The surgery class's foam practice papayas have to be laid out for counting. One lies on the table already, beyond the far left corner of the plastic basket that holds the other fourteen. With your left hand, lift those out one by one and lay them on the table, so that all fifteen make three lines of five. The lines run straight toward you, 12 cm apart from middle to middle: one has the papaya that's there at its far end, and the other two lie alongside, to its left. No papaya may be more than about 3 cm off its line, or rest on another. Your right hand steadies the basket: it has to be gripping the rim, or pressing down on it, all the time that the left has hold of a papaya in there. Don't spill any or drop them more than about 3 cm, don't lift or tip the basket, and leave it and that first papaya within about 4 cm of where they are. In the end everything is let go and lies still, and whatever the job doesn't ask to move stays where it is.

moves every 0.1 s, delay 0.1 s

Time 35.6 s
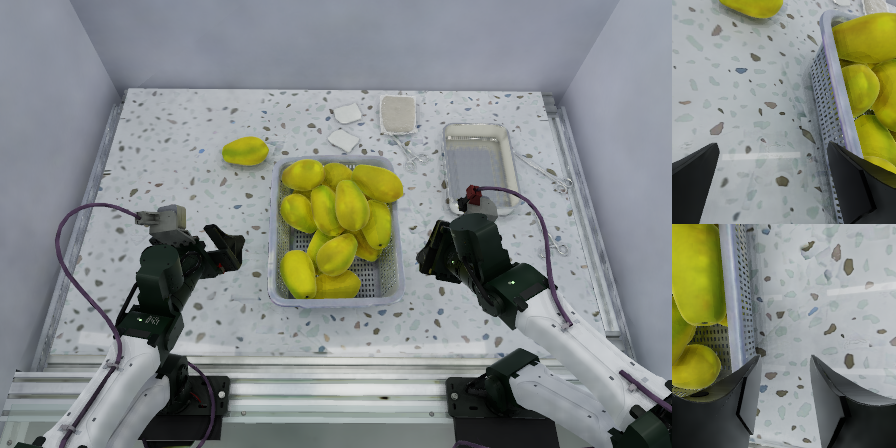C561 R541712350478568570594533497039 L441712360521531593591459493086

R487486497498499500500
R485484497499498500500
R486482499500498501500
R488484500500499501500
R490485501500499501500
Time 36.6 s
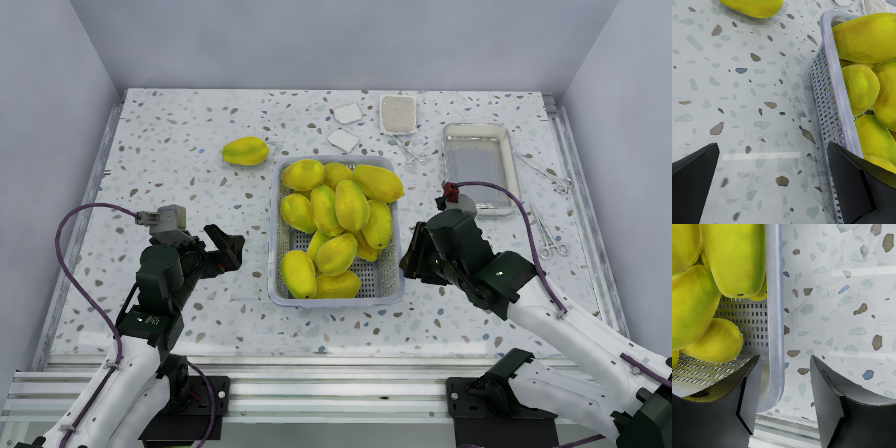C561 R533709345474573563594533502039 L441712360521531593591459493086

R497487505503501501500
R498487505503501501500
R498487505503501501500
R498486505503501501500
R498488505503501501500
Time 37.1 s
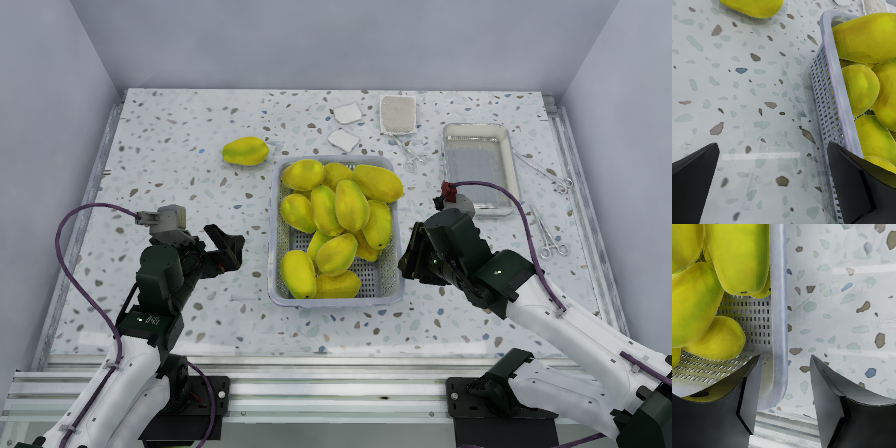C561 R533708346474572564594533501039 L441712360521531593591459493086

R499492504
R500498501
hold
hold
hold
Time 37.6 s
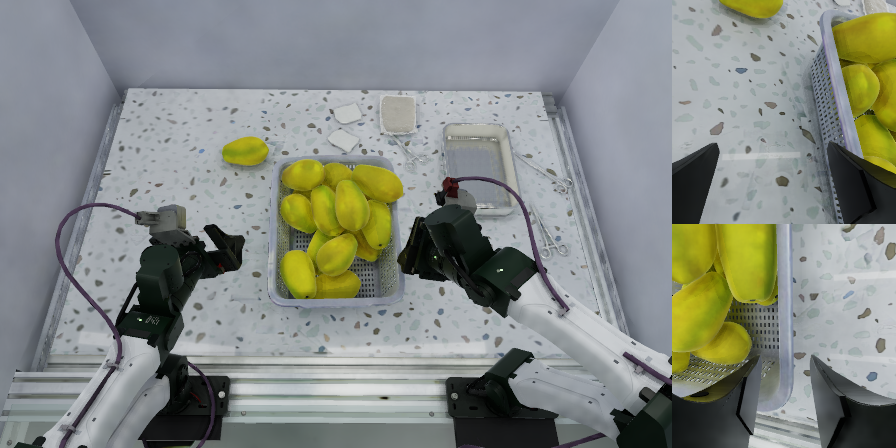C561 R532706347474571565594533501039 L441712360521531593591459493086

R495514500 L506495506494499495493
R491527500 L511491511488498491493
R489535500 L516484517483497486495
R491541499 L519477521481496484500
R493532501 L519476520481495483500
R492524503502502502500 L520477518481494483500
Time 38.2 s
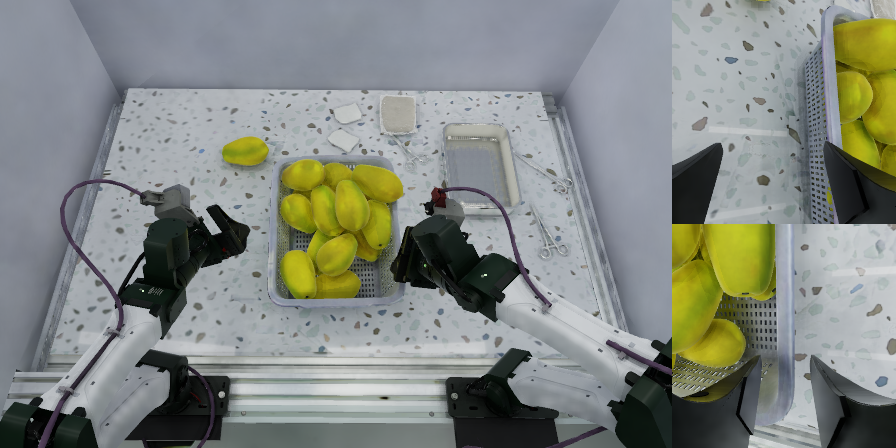C561 R529716346474573564595532502039 L446709365522546586586449506080

R495515504502502502500 L521481516479494483500
R498511503 L522484515477494482500
R501508501 L522485514477493483500
R502509500 L523485514477493483500
R503510499500500499484 L524486513476492483500
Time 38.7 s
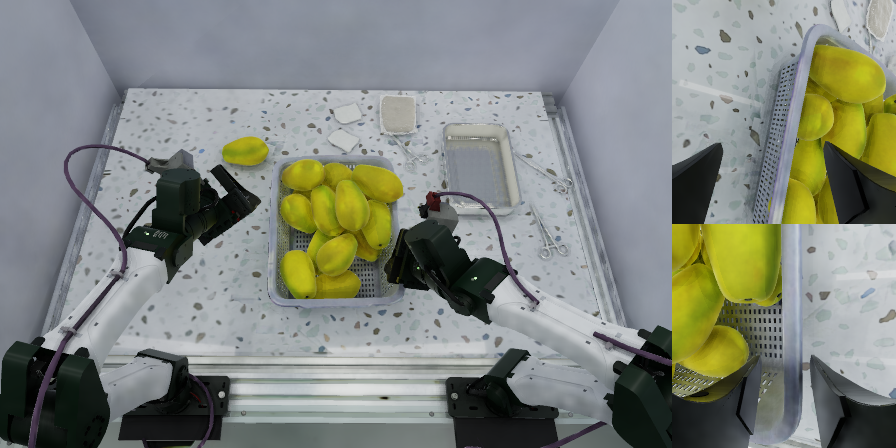C561 R527717347473571566594534501039 L452704373523561576576440525080

R503509498500500499484 L524487513476492484500
R502506499500500499466 L524488512475491484500
R501502500500500500476 L524489511475491485500
R500500500500500500486 L524490511475490486500
R500500500500500500487 L524491511474490486500
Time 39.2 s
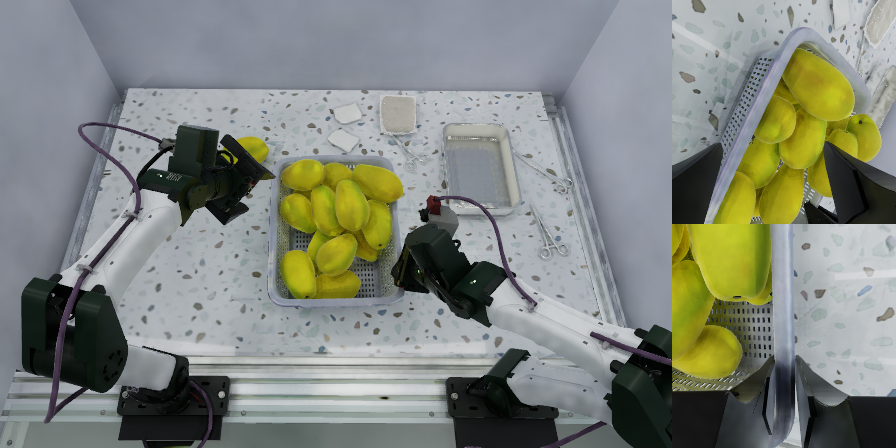C561 R528719347474571566594533501014 L461699382527576559560439551080

R500500500500500500487 L524492511474489487500
L524493510473489488500
L524495509473489489500
L524496508473489489500
L522497505474489490500
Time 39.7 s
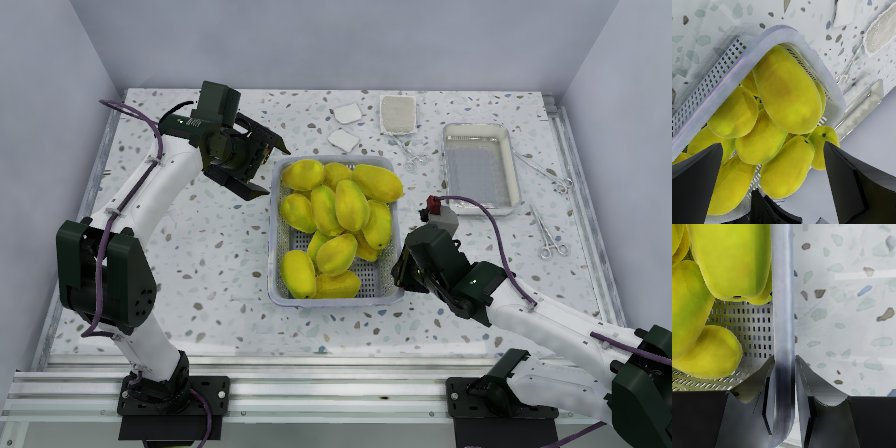C561 R528719347474571566594533501014 L468697390530585543547448571080

L520498502475489491500
L517497499478491493500
L512497495483493495500
L510496494485495496500
L508496493487495496500
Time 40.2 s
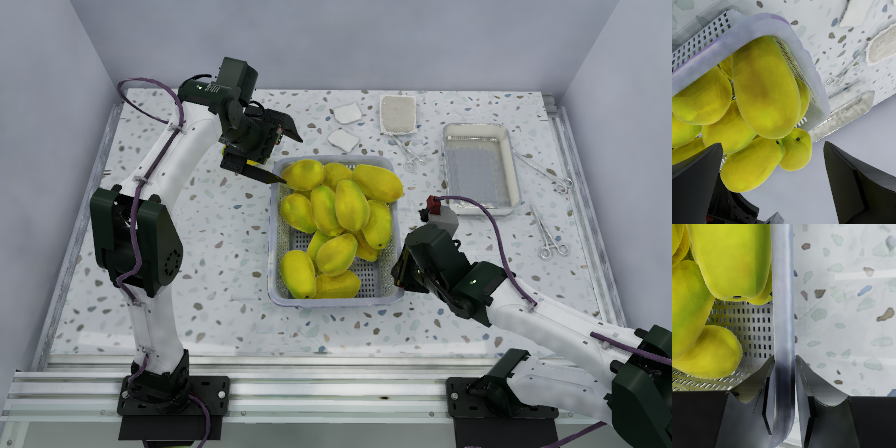C561 R528719347474571566594533501014 L474698395533591526534463586080

L509495497488496496500
L510497497488496496500
L510498497487496497500
L510498497487496497500
L508497494489497497500
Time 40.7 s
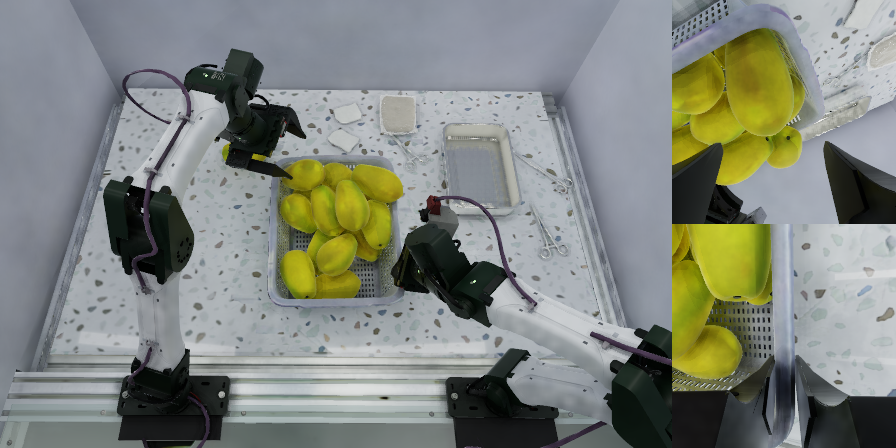C561 R528719347474571566594533501014 L477697398533592520529470591080

L505497491492498497500
L503497489493499498500
L503496490495499498500
L503496491496500498500
L503496492496500498500
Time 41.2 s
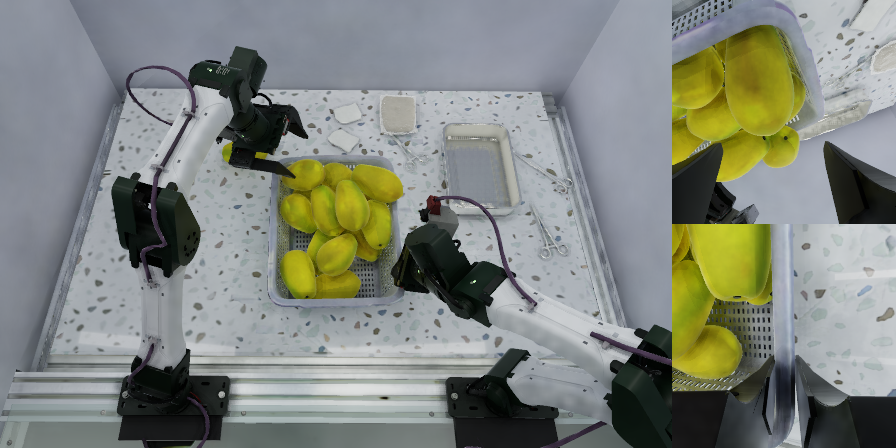C561 R528719347474571566594533501014 L478697398534593516527474593080

L503496493497500498500
L502496495
L501496498
L500497500
L500497501
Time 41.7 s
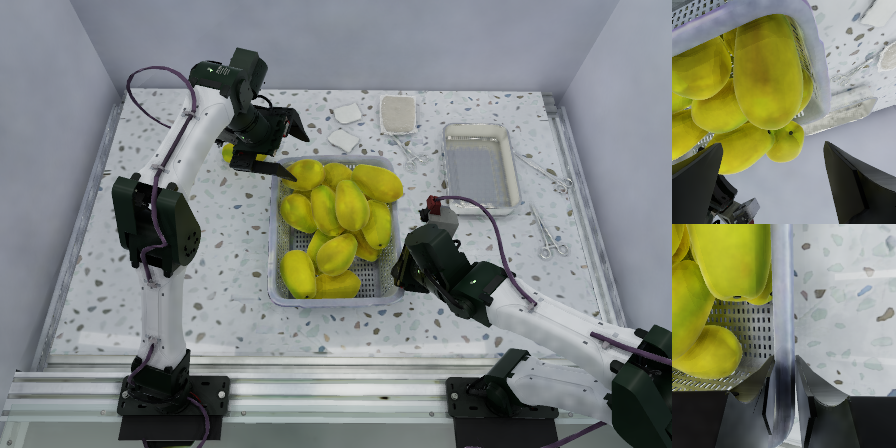C561 R528719347474571566594533501014 L478697396535593513526477594080

L500498502
L500498502
hold
hold
hold
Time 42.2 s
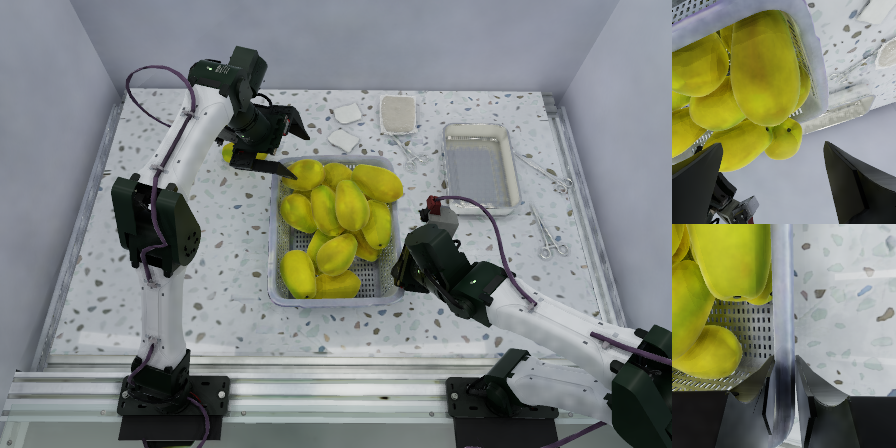C561 R528719347474571566594533501014 L478696396536592514526476594080

hold
L506514500498498501495
L511525500496497502495
L513531500496496503500
L511536502497497503500
L506537507498497503500
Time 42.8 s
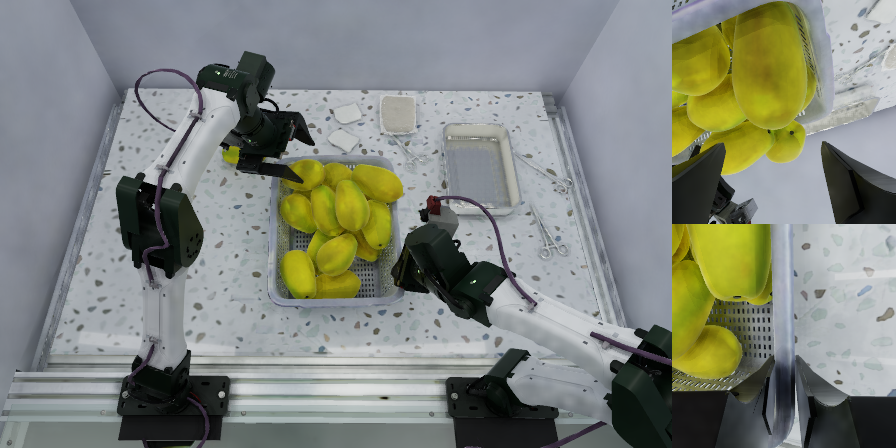C561 R528719347474571566594533501014 L483700394535593511525480595076

L502534510500498502500
L501531511
L500526509
L500523508
L500523507
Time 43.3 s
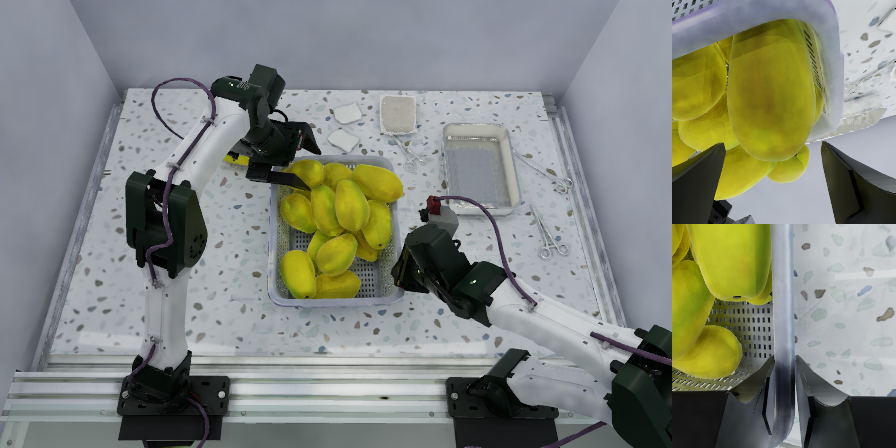C561 R528719347474571566594533501014 L484706395535593511524480595076

L499524506500499503500
L498525505499499503500
L498526505499499503500
L497523504499499503500
L497520503499499503500
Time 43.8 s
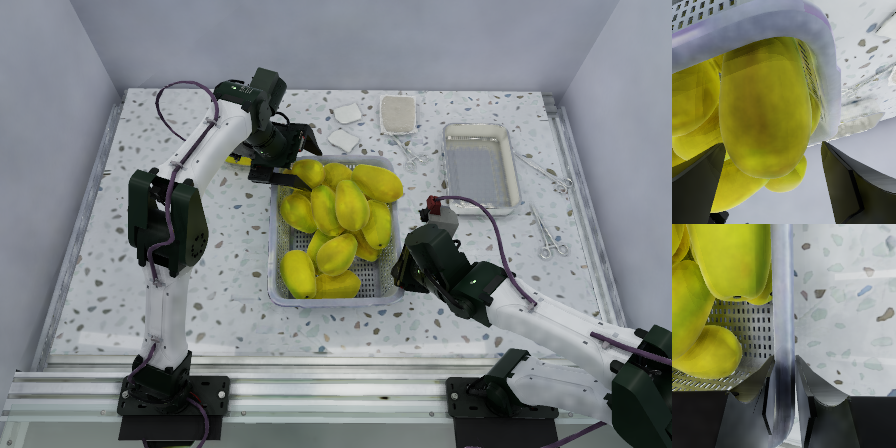C561 R528719347474571566594533501014 L485710396535593511524479595076

L497517503499499503500
L497516503499499503500
L497516503499499503500
L497515503499499503500
L497513502
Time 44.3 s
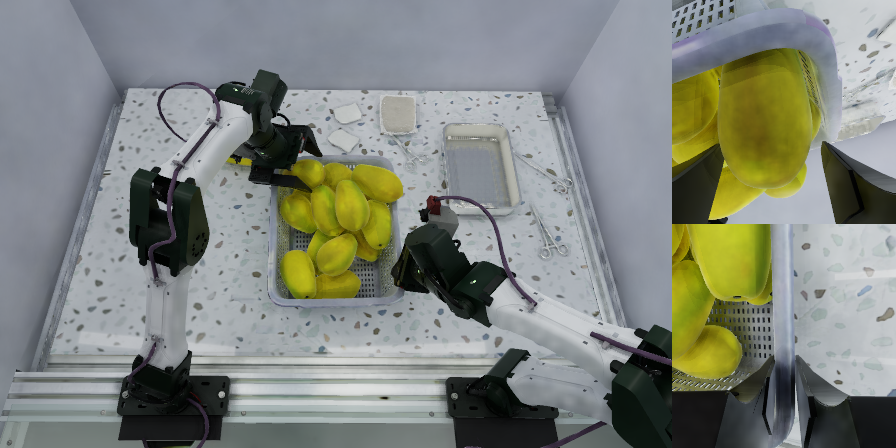C561 R528719347474571566594533501014 L485712397534593511524480595076

L497509501
L498504500
hold
hold
hold
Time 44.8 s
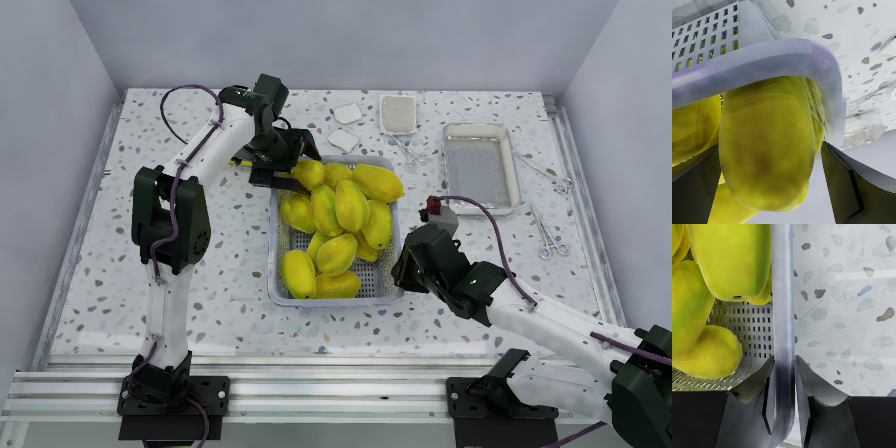C561 R528719347474571566594533501014 L484714397533594511524481595076

hold
L500499499500500500460
L500499499500500500460
L500499500501500500471
L500499500501500500472
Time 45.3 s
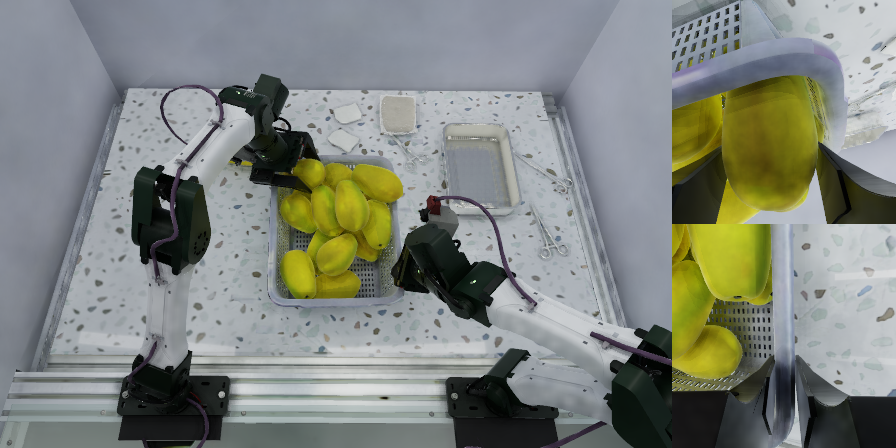C561 R528719347474571566594533501014 L484714397533594511524481595065

L500499500501500500472
L500499500501500500472
L497484499
L494470498
L482463500500498502490
L471457502501497504490
L464462503500496506490
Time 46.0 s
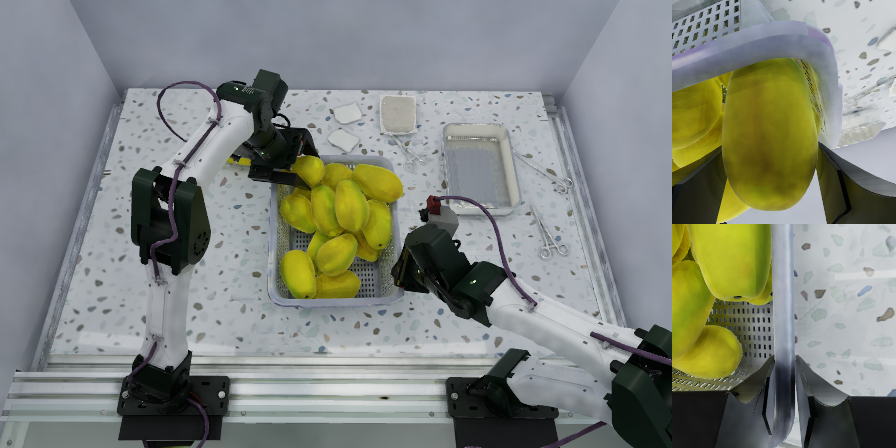C561 R528719347474571566594533501014 L483708398532594512523480595065

L453475504499495508490
L448483505499495509490
L448492505498496510490
L448495506499496510490
L449496508500497510490
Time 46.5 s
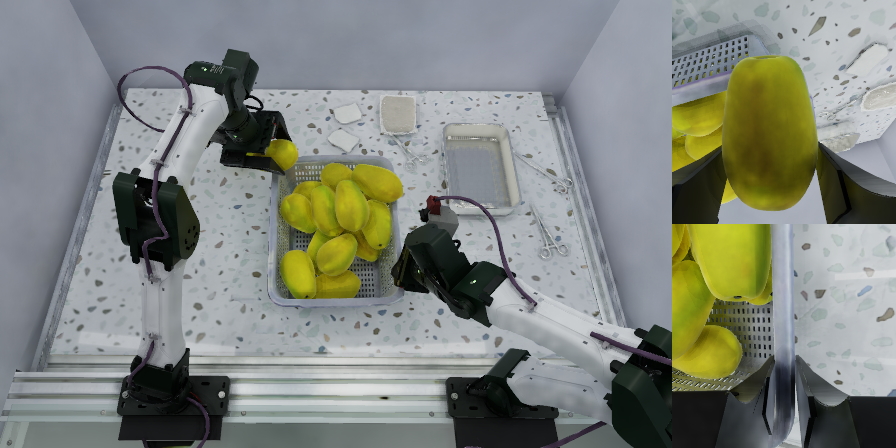C561 R528719347474571566594533501014 L467702402523596516516481597065

L452501508499497510490
L451502509499497510490
L450502511499497510490
L451503509499497510490
L449503509500496510490
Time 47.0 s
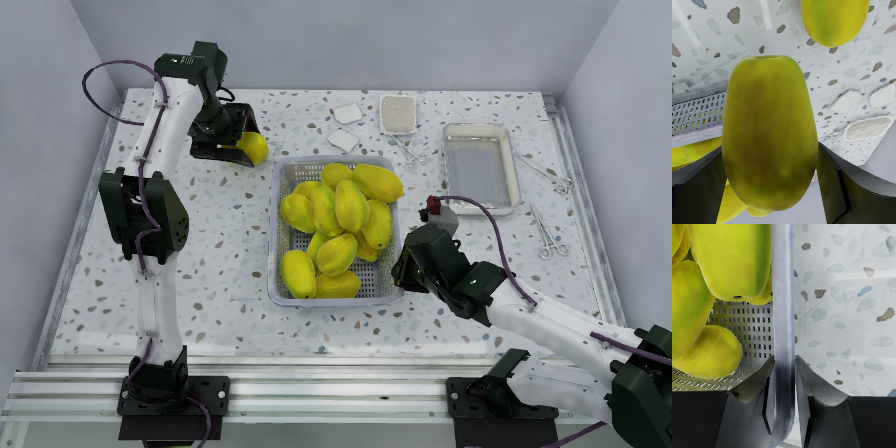C561 R528719347474571566594533501014 L450703407511598518511481598065

L449505508500496510490
L451505508500497510490
L450508511500497510490
L450509512501497510490
L451509512501497510490
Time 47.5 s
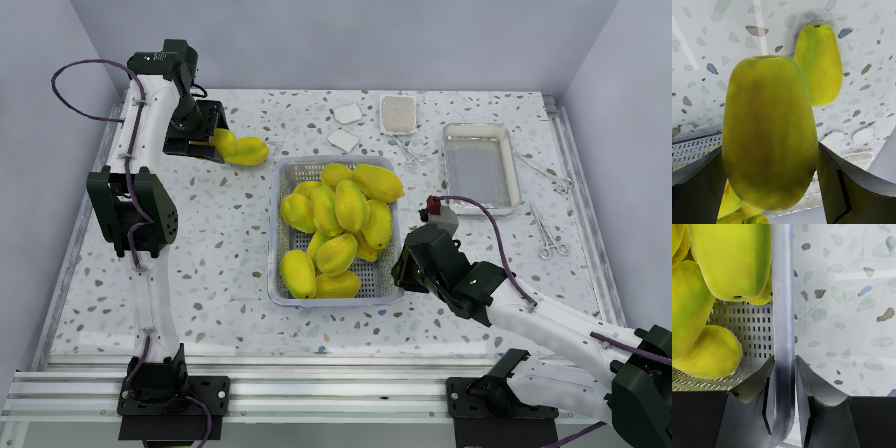C561 R528719347474571566594533501014 L435706411501598518507482598065

L450509513502496510490
L450510515504496511490
L451511517504496511490
L450512517505496511490
L449515516504496511490
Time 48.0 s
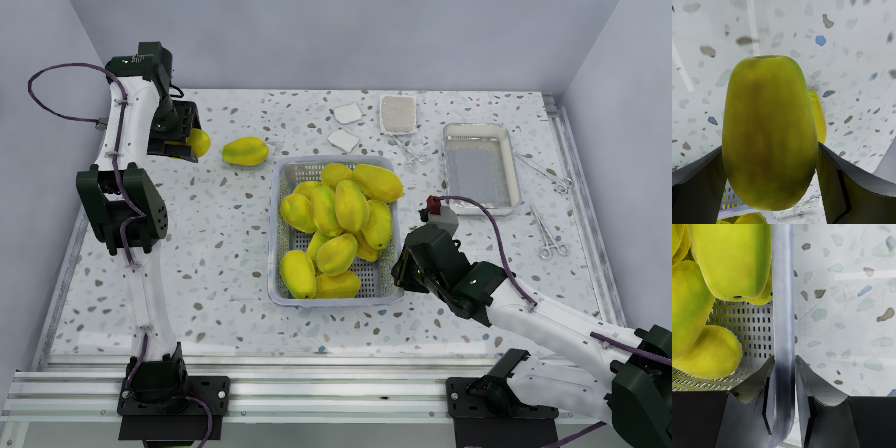C561 R528719347474571566594533501014 L418711415489597520501480598065

L450517515503496511490
L449518515503496511490
L450521516503496511490
L452520516503496511490
L454524516503496511490
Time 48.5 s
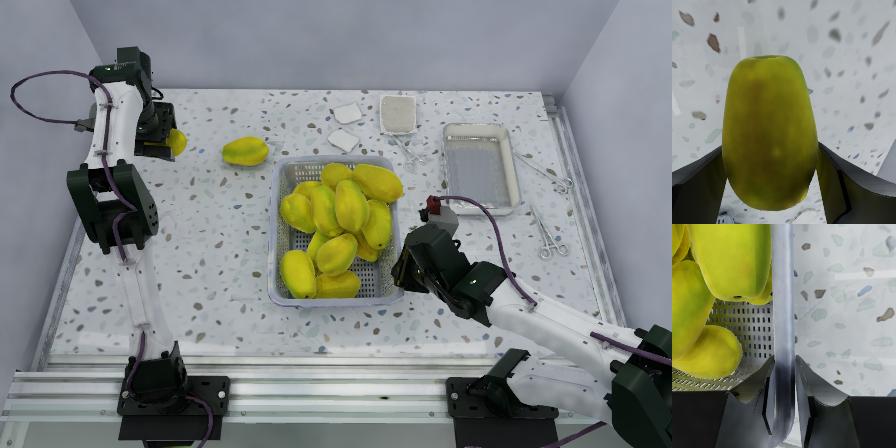C561 R528719347474571566594533501014 L404717420480595523497476597065

L457526516503496511490
L461526515503496511490
L470519512502497509490
L476517511502498507490
L481514510502499506490
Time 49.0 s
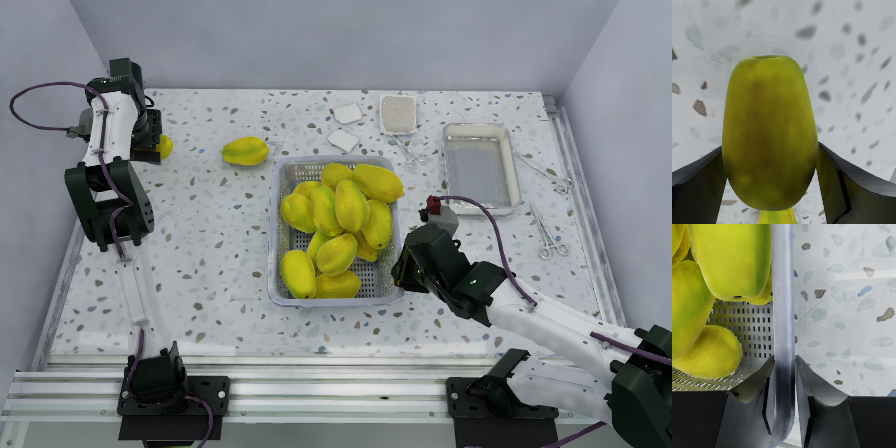C561 R528719347474571566594533501014 L393727425470592524494473596065

L482514510502499506490
L483515507501499505490
L484513505500499504490
L486512504500499504490
L486510503500499504490
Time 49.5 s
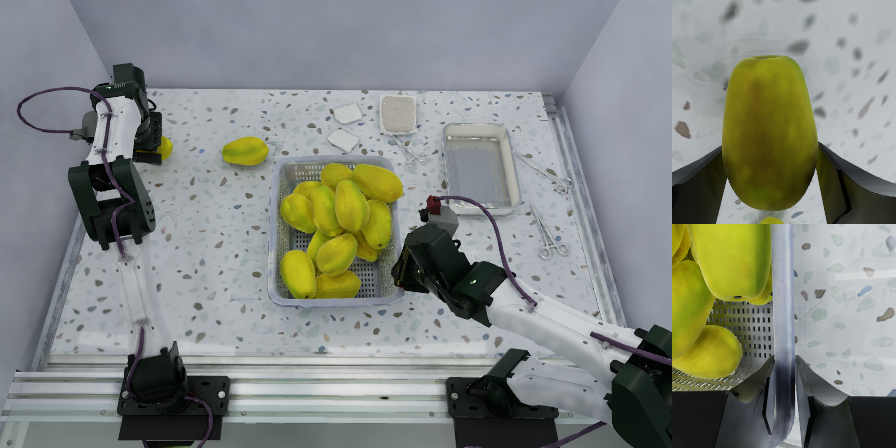C561 R528719347474571566594533501014 L391732428468591526494471595065

L487510503500500503490
L488511503500500503490
L488511503
L488509501
L488506501
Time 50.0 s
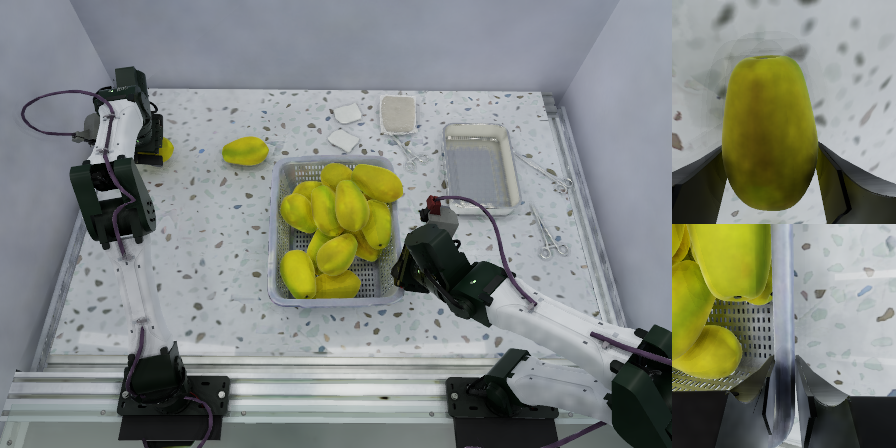C561 R528719347474571566594533501014 L391734429467591526494470595065

L489503500
L489502500
L489503500
L489503499
L490502500
L492500500
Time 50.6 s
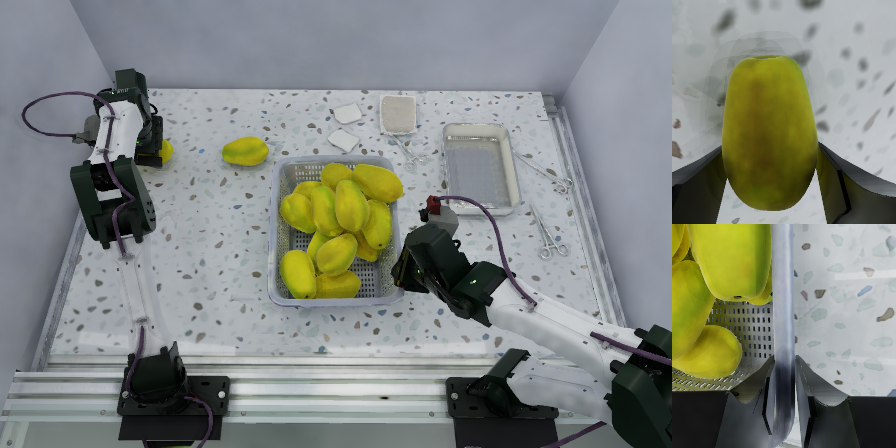C561 R528719347474571566594533501014 L389736429466591526494471595065

L495498501
L497498501
L499498501
L500498501
hold
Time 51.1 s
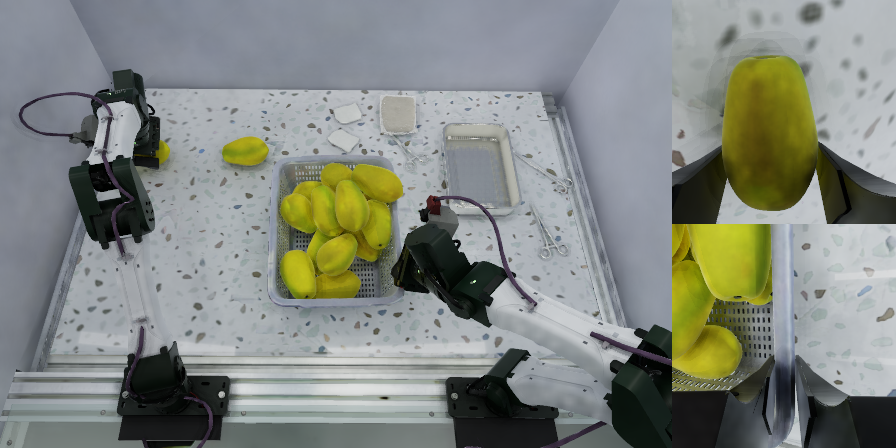C561 R528719347474571566594533501014 L388736429465590526495471596065

L500498501
L501498501
hold
hold
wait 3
L501499500500500500514
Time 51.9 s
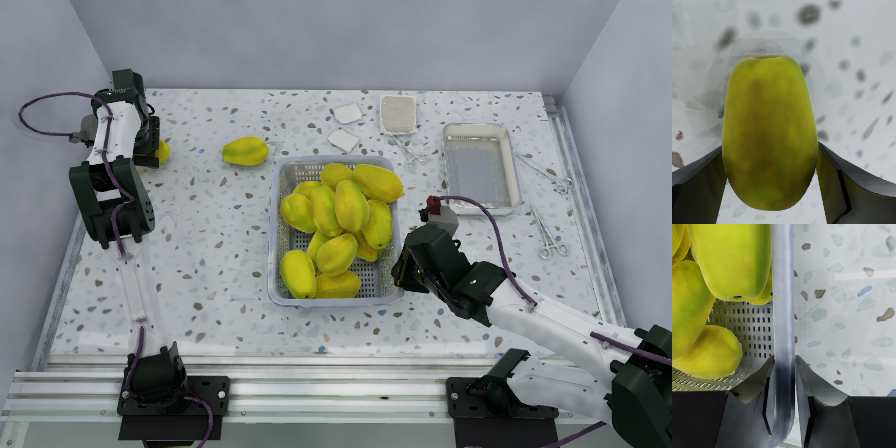C561 R528719347474571566594533501014 L388736429465590526495471595065

L501499500500500500513
L501499500500500500512
hold
hold
hold
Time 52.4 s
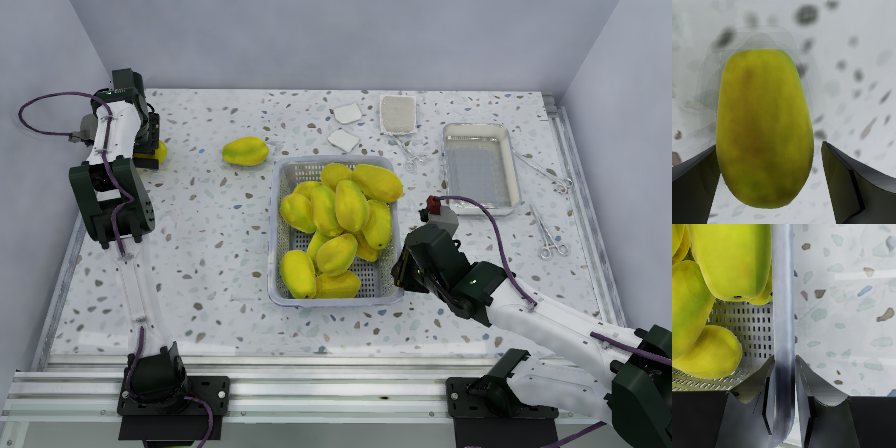C561 R528719347474571566594533501014 L388735429465590526495470595076

hold
hold
hold
L502486494
L503471489
L516457482501502500500
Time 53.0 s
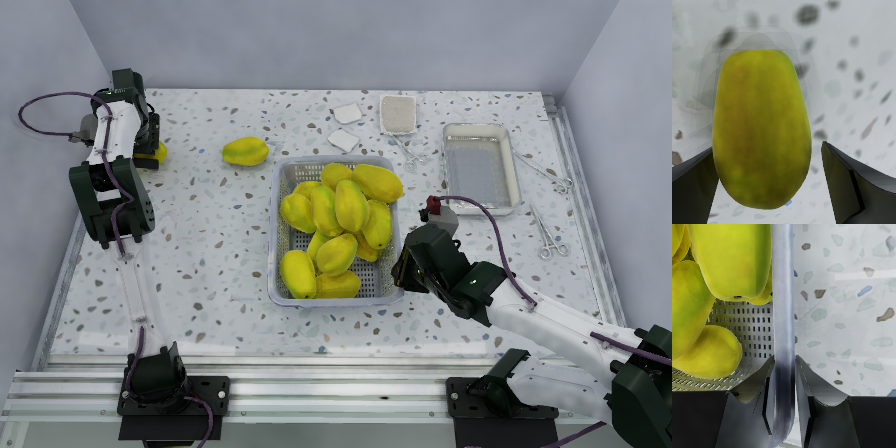C561 R528719347474571566594533501014 L388736428465590525495472596076

L527442478503505500500
L538437477506507500500
L544441481507509501500
L546456485506509500500
L546471487505509500500
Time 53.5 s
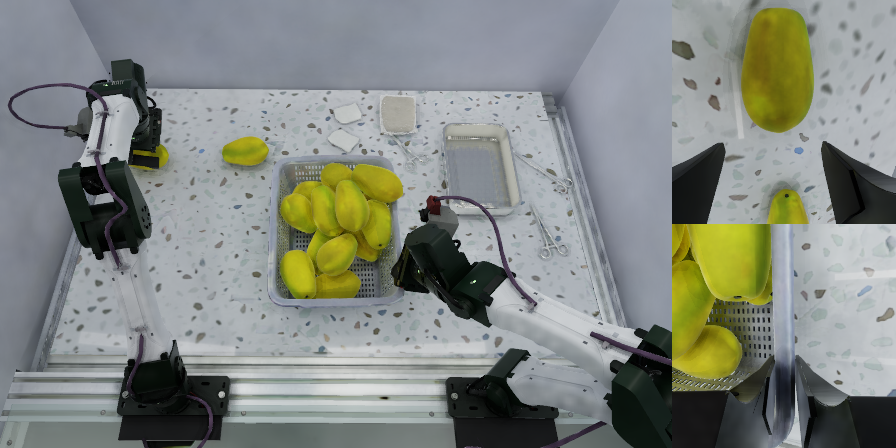C561 R528719347474571566594533501014 L398718420466590529501469595076

L543479487505508500500
L541480486505507500500
L541472488508507501500
L542467490510507501500
L541468490510506501500
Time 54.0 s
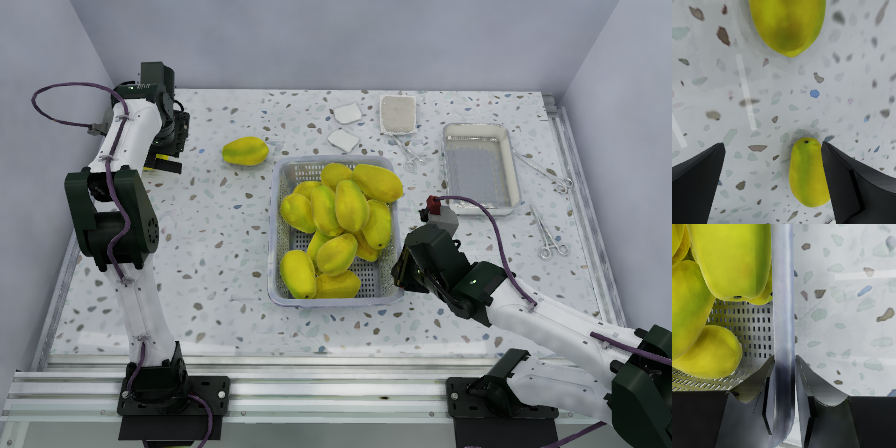C561 R528719347474571566594533501014 L414715413470590533512469595076

L541469489509506501500
L540472489508505501500
L538475488507505501500
L539475486507505501500
L540476484507505501500
